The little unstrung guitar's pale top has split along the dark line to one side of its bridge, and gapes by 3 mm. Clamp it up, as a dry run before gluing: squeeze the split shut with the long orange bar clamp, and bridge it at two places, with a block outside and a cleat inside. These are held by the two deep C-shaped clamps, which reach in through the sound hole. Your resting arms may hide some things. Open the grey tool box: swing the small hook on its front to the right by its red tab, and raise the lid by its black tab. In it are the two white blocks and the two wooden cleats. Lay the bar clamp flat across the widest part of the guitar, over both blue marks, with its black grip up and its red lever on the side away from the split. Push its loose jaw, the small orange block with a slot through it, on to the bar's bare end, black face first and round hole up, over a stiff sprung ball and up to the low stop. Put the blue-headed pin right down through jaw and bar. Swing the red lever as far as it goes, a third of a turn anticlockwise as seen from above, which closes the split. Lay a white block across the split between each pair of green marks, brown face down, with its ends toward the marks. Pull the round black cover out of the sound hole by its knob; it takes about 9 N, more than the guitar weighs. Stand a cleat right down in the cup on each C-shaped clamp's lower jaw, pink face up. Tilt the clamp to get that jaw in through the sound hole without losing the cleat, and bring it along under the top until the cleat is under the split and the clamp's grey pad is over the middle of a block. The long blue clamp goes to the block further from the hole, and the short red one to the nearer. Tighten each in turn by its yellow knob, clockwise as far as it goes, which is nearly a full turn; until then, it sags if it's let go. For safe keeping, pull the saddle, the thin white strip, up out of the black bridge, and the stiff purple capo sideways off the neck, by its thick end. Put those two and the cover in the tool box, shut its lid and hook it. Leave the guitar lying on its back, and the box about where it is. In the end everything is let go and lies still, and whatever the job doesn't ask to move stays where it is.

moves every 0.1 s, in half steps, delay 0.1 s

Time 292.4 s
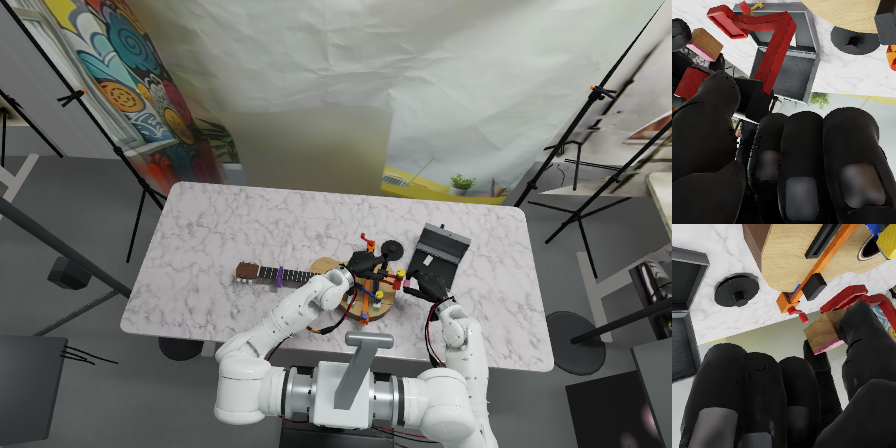C560 R564804364410537523476500403024e593785239 L542792369581553474528504596015e431789299

R478502502496502498490
R478502502498504498490
R480502501498504500490
R482502501
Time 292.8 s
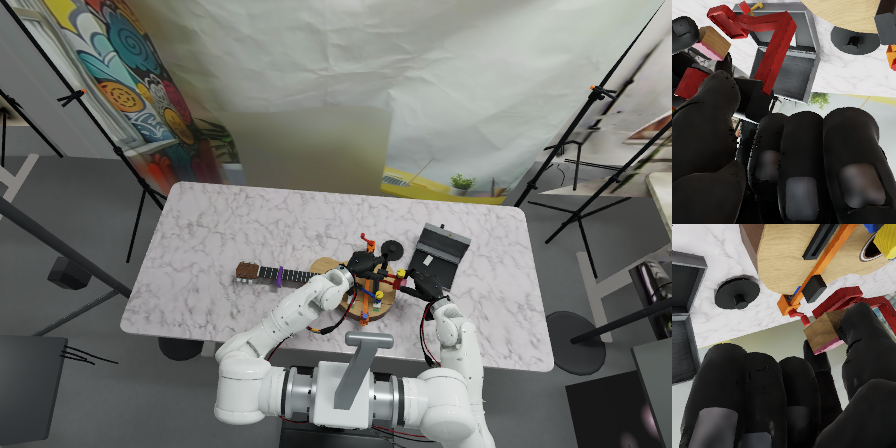C560 R560804365411539525473498404024e591786240 L542792369581553474528504596015e431789299

R486502501498500500490
R486500501496502498490
R484502501
R484500501498502500490
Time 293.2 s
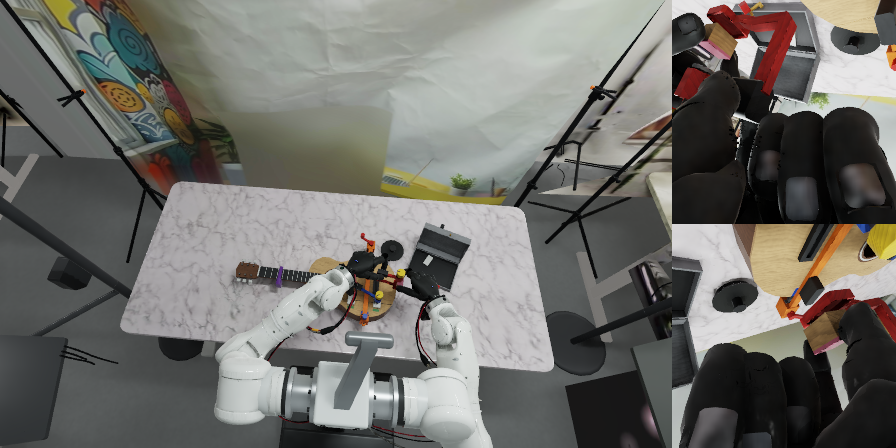C560 R558804366412540525471497404024e590787240 L542792369581553474528504596015e431789299

R492502499
R496500498
hold
hold
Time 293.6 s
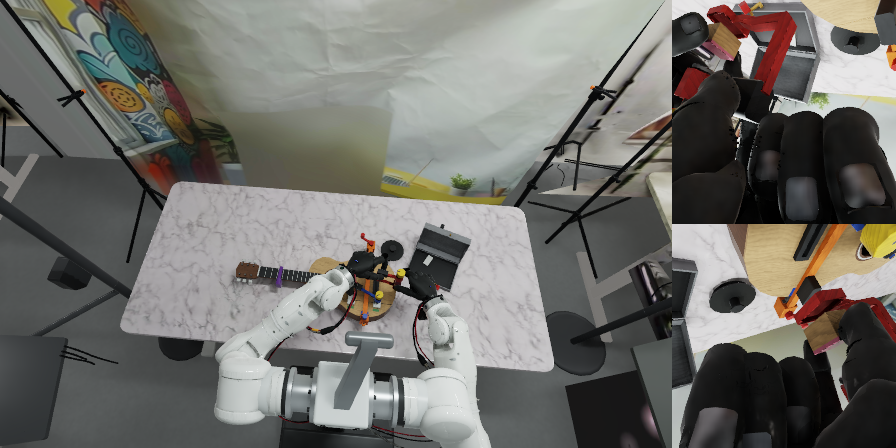C560 R556804366412540526470496405024e590787240 L542792369581553474528504596015e431789299

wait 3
R500506498
R500508498
R500512500
R502512500
R502508498
R502504500
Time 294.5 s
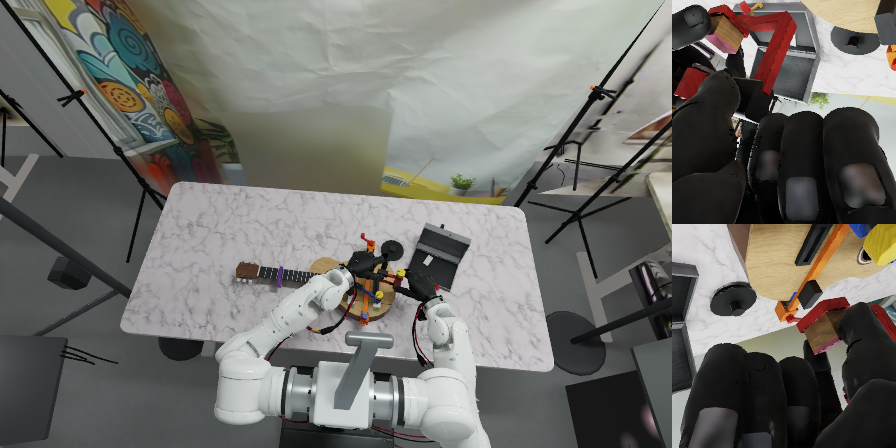C560 R556806366412540526470496405024e589787240 L542792369581553474528504596015e431789299

hold
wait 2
R500502500500498498514
R500500500500498498512
R500500500500500500508
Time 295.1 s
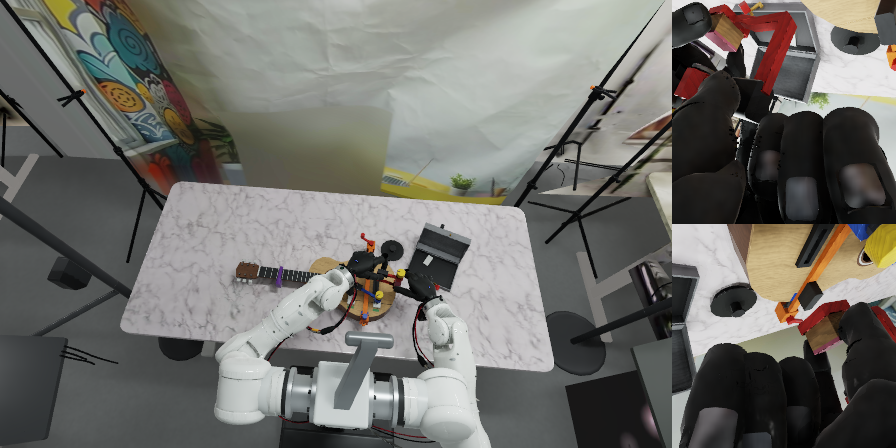C560 R556806366412540525471496405026e590787240 L542792369581553474528504596015e431789299

hold
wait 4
R518500495
R535500490
R543500491
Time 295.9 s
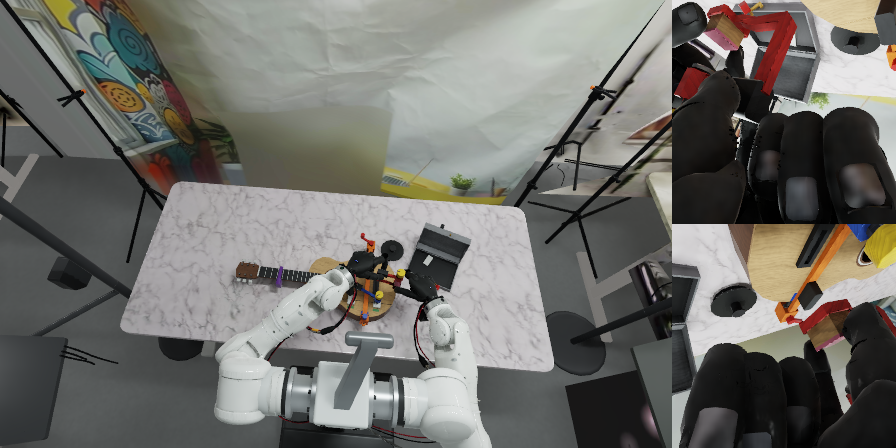C560 R558806365412540525471496404028e590786240 L542792369581553474528504596015e431789299

R536500492
R530500494
R518500497
R514500497
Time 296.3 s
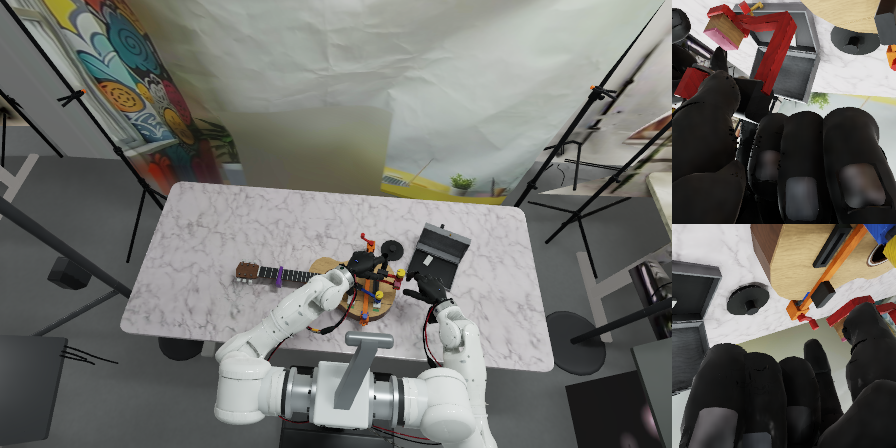C560 R565806363412540525471496405028e592784238 L542792369581553474528504596015e431789299

R514500495
R518500497
R516500497
R516500497
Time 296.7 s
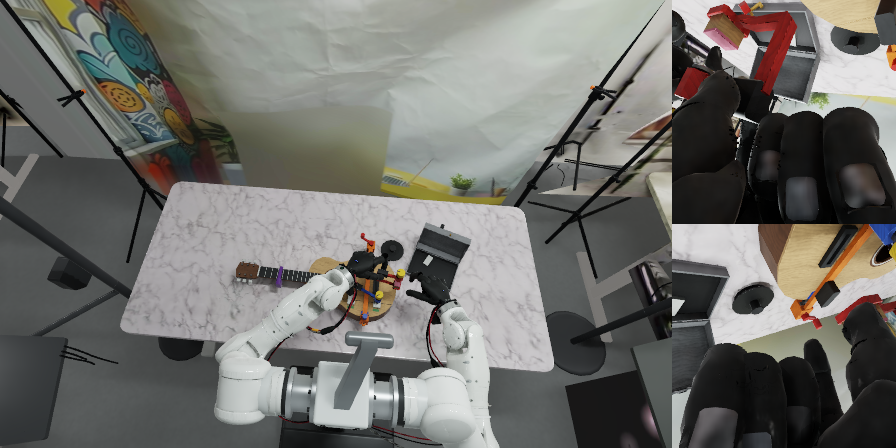C560 R567806363412540525471496404028e593784237 L542792369581553474528504596015e431789299

R516500497
R510500497
hold
hold
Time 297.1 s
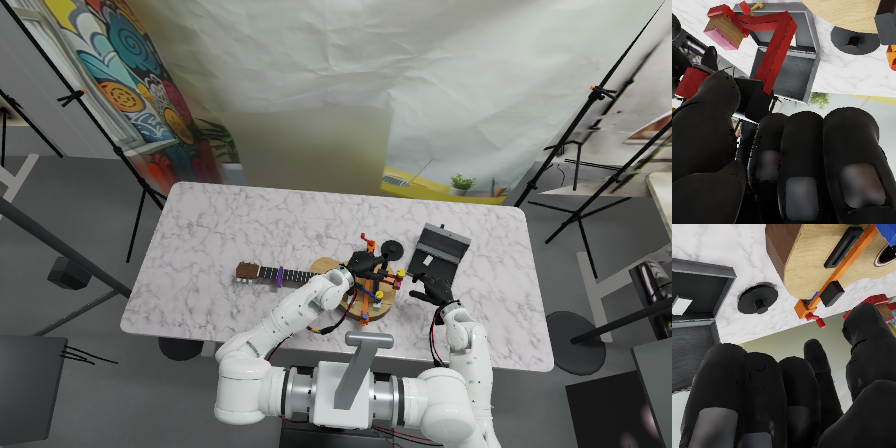C560 R569806362412540525471496405028e594783237 L542792369581553474528504596015e431789299

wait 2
L492488472502502500490
L484476447502504502490
L481470433502506502490
L489480457
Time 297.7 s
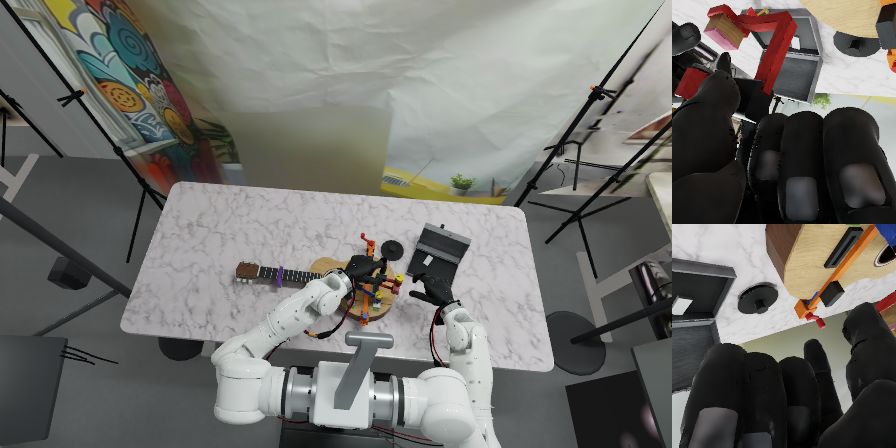C560 R569806362412540525471496405028e594783237 L540790365580554474529504596015e428789297

L477484463504510504490
L461480457507516508490
L470482470504512506490
L462490497507516508490
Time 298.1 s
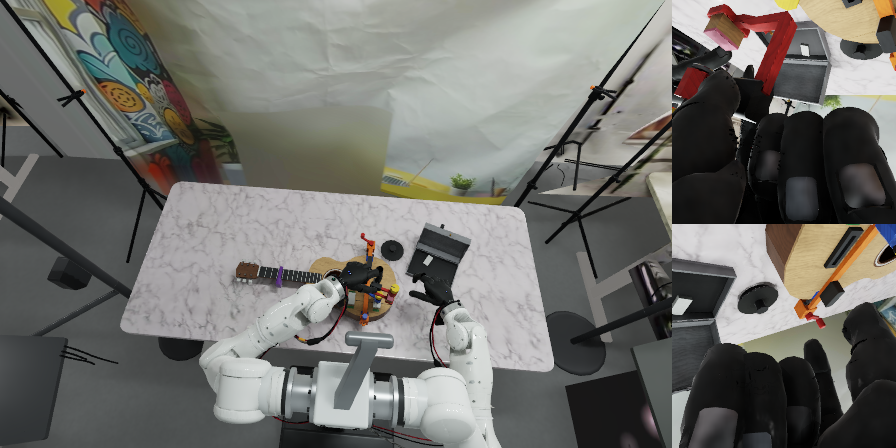C560 R569806362412540525471496405028e594783237 L535785355576557469536503593015e419786295

L441498512511526511490
L449496520509516509490
L449498522509516509490
L441498516511526513490
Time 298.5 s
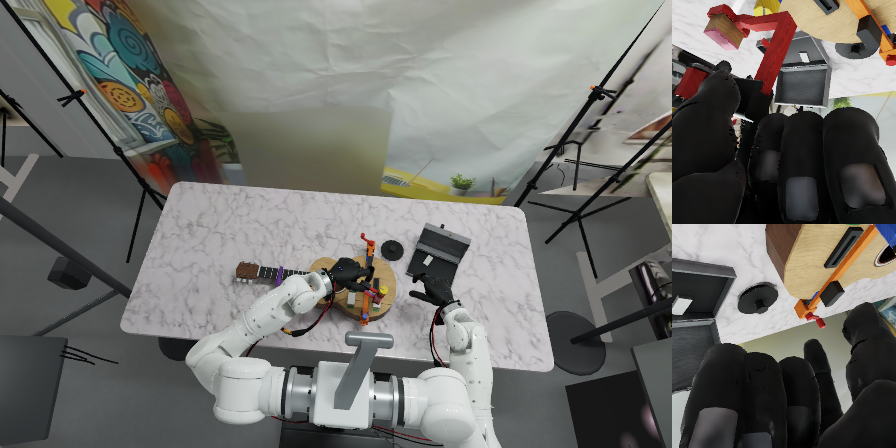C560 R569806362412540525471496405028e594783237 L526785355567563461550501587015e412781297

L447502524509516511490
L449498522509516509490
L437500518511526511490
L447498524509516509490
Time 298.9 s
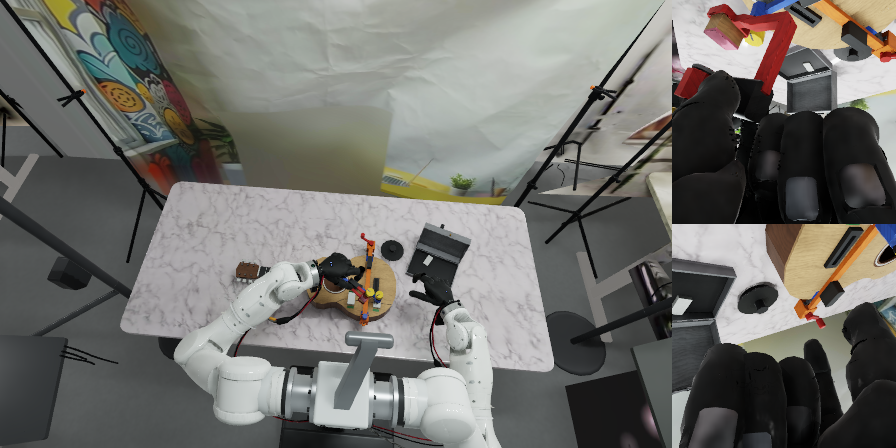C560 R570806362412540525471496405028e594783237 L515785358555570455564500577015e406774299

L451502523509516509490
L441506522511526513490
L454504525507514510490
L466518532504510506490
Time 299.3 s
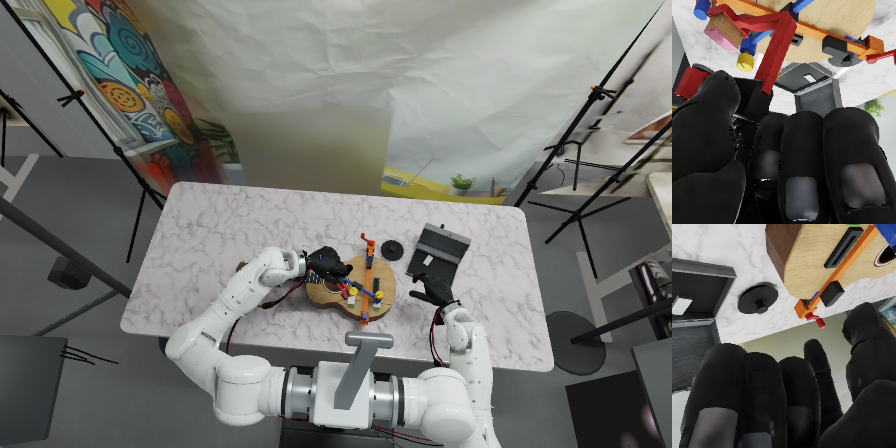C560 R570806362412540525471496405028e594783237 L504786362543577453574500567015e402769302

L466536536507516508490
L476528532504508506490
L490532531500504502490
L495546538502506502490
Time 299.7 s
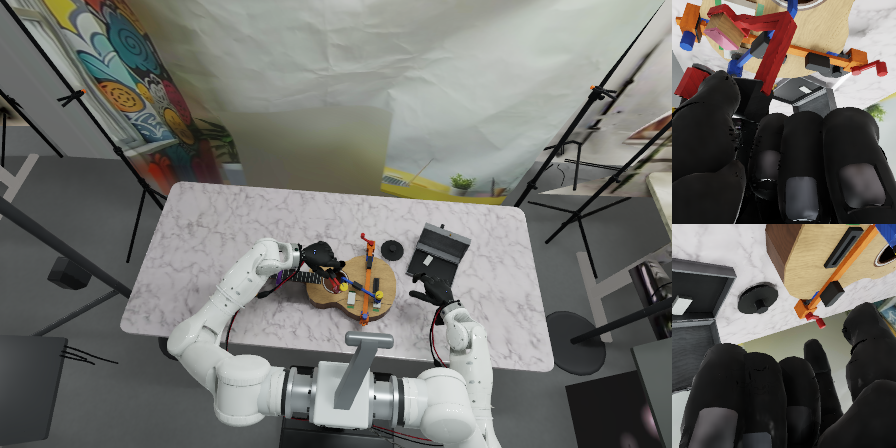C560 R570806362412540525471496405028e594783237 L499791368536580452579501561015e403768305

L493552543
L496530526
L497524520500502500490
L500526522
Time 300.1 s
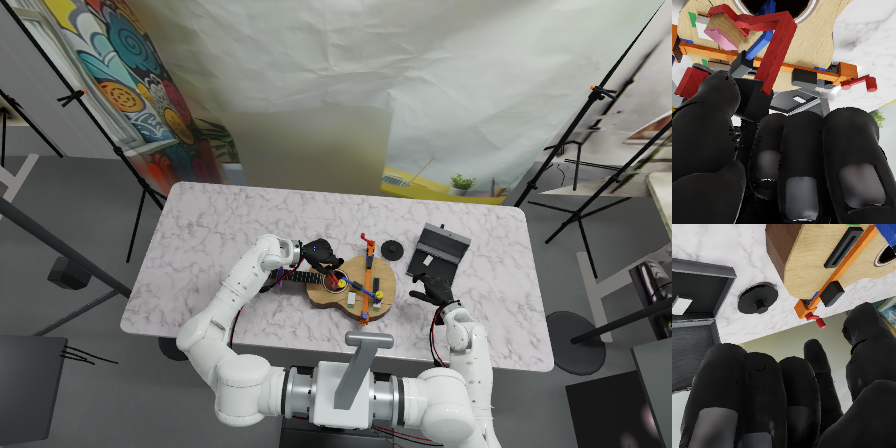C560 R570806362412540525471496405028e594783237 L498800375534581452580502560015e408771308

L498526522
L497520518500502502490e505490518
L499514514e501484518
L497512510
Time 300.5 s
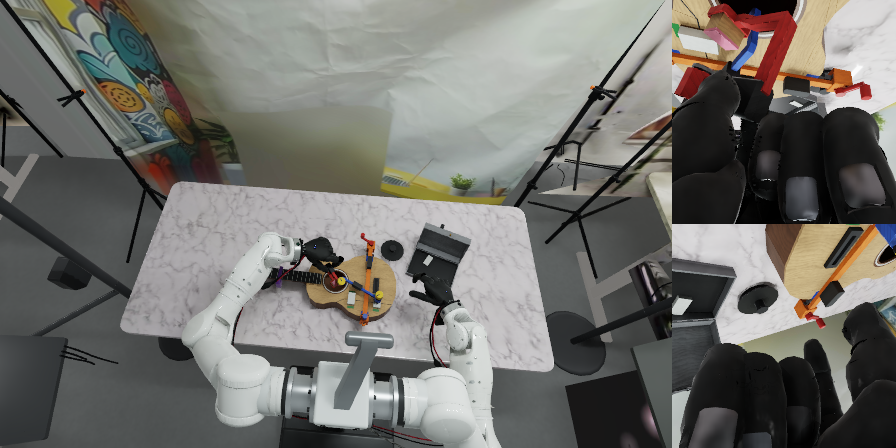C560 R570806362412540525471496405028e594783237 L498804379533581452581501559015e411771311

L495514510
L499512510
L501510508e499486514
L501508508e497482514
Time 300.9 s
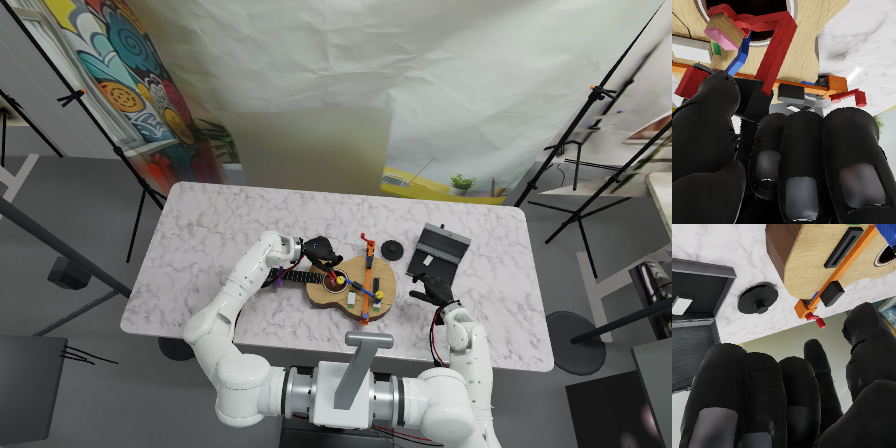C560 R570806362412540525471496405028e594783237 L497807381533581452581502558015e411770313

L494508506
L496502502
hold
hold
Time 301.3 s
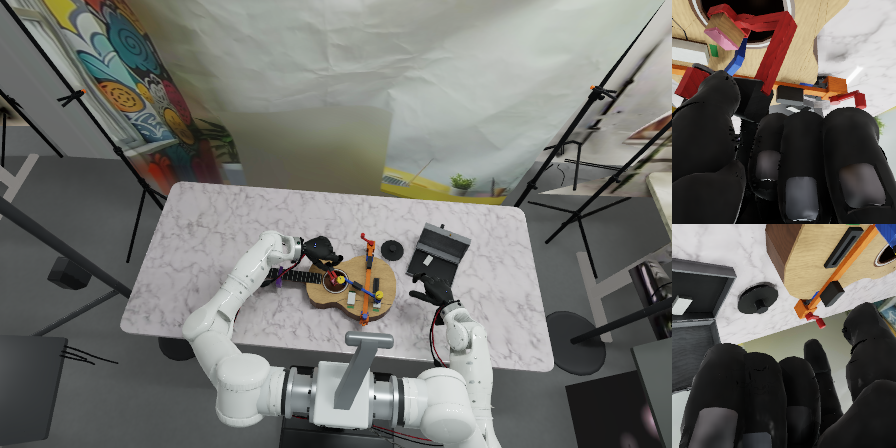C560 R570806362412540525471496405028e594783237 L497808381533581452581502558015e411769314

hold
L500512500504502504490
L502526500508504505490
L508532495506504506490
L509536489506504506490
L511532487506502506490e494494500
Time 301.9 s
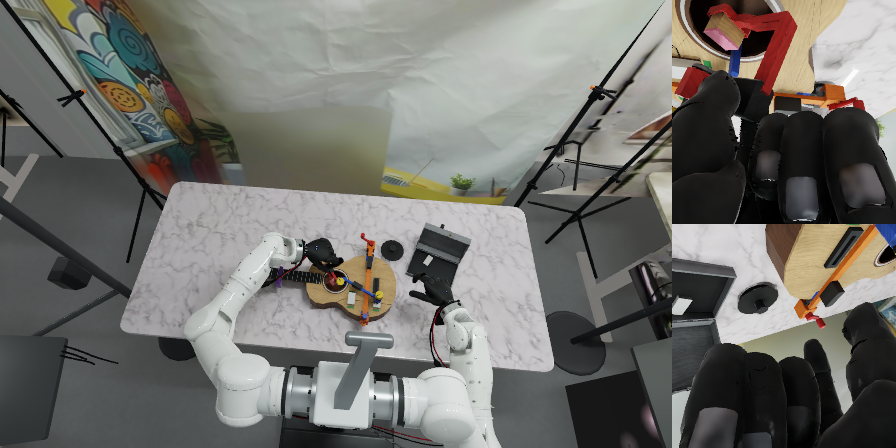C560 R570806362412540525471496405028e594783237 L497812382529585455582502557015e412769314

L515530483504500504490e490490501
L515524479
L516518477
L514514477496496496490
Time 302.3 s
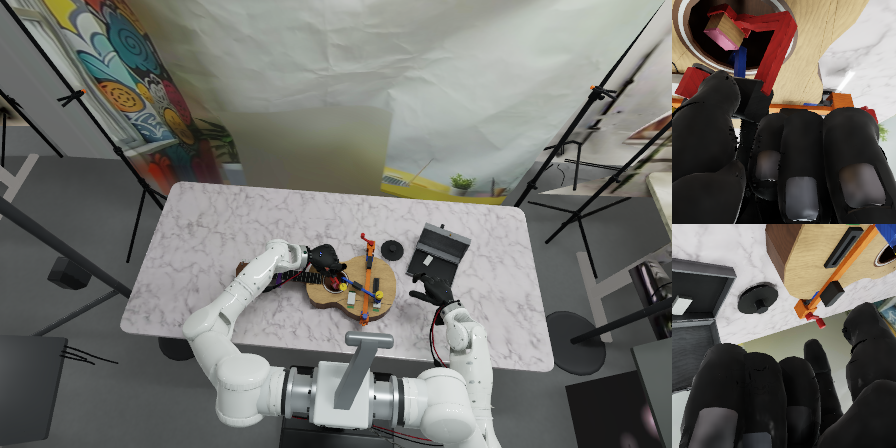C560 R570806362412540525471496405028e594783237 L500818379526587459582503557015e411769313

L511514479489494493490
L501516488481490485490
L492516499477486480490
L488518501474484478490e498502496
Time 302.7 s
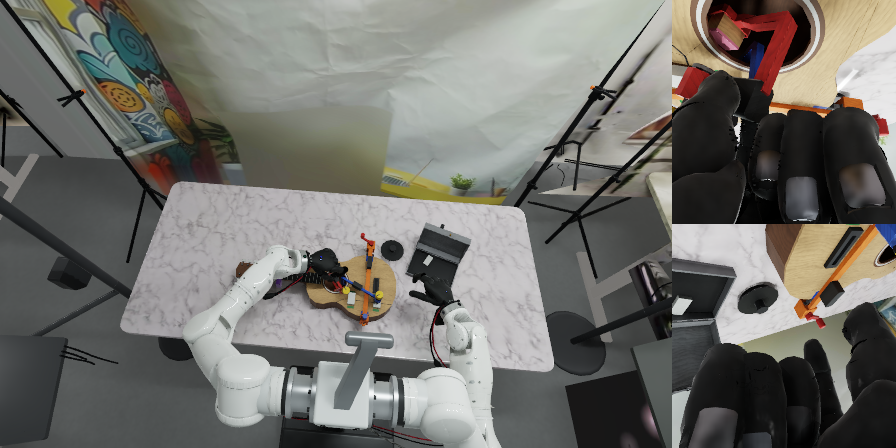C560 R570806362412540525471496405028e594783237 L501821376535581453579502561015e411771311

L490518501472484478490e500502498
L486518499475484480490
L488514497474484478490
L499512488481486481490
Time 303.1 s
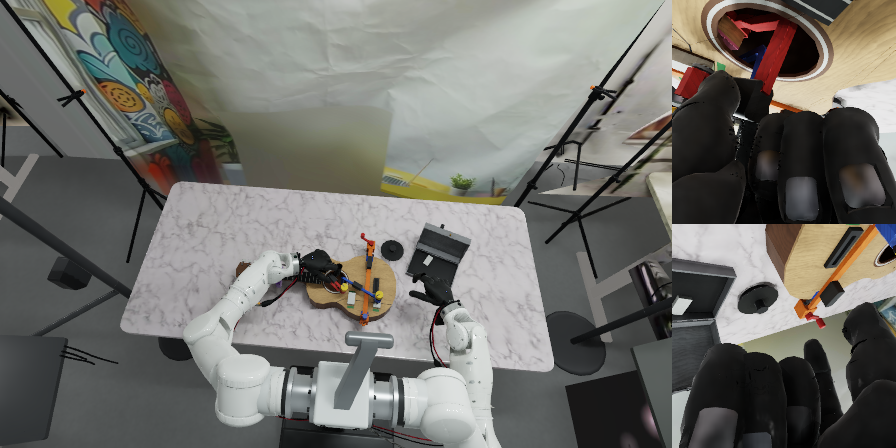C560 R570806362412540525471496405029e594783237 L499823376552566445572501569015e411772310

L507510485487488487490
L515504481493492492490
L517502483498494498490
L515498483
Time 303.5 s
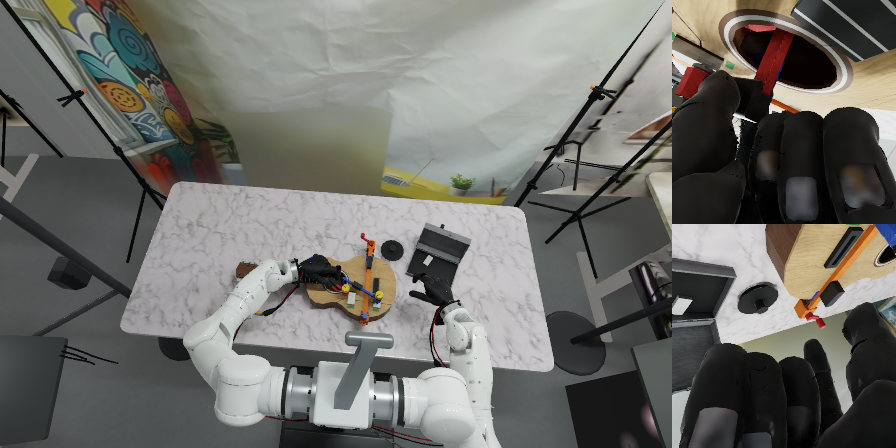C560 R570806362412540525471496405029e594783237 L500825374563554444566502575015e410774306

L509498489
L507500491
L507500491500498500490
L511500487
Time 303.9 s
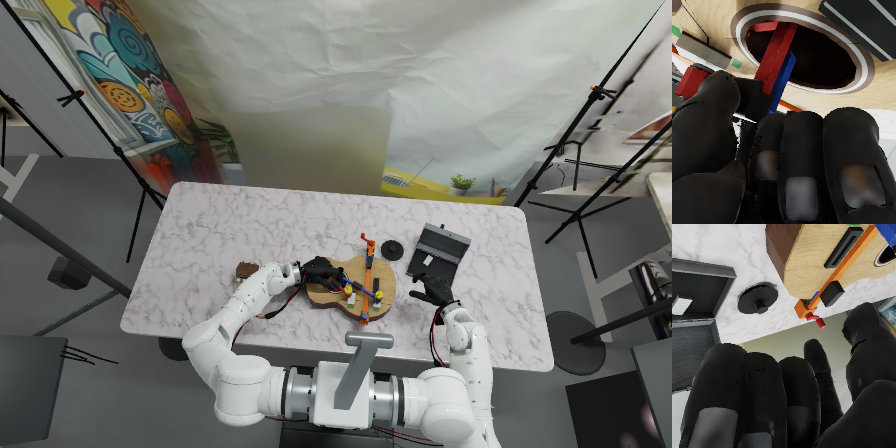C560 R570806362412540525471496405029e594783237 L503825372564554445565502576015e410775305

L509502487500498500490
L509500489
L504500494
hold
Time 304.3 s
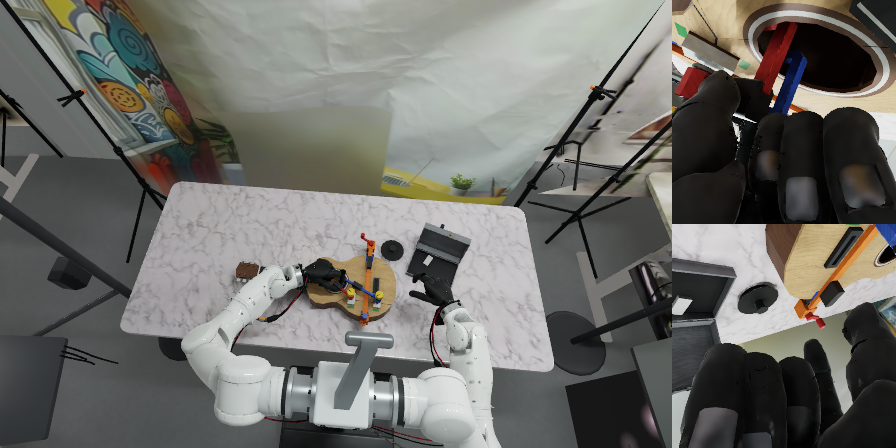C560 R570806362412540525471496405029e594783237 L505825370564554446564502577015e409775303

hold
hold
L500498496
L502494494
L502496496
